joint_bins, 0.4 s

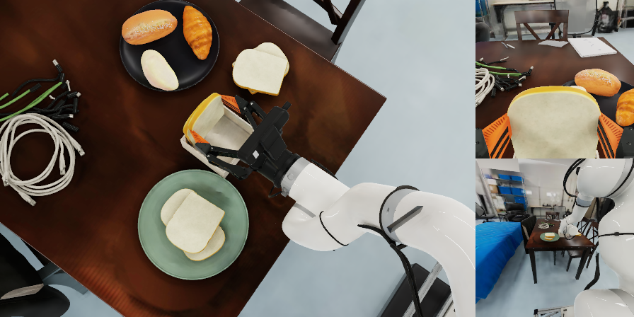R joints -4 -35 -62 -3 52 2, 868 -53 151, 99 -4 -16, -4 -100 0, 97. Camera 558 249 1429, 15 -20 -97, -81 -58 0

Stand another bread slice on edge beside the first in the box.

128 115 127 128 139 127 170
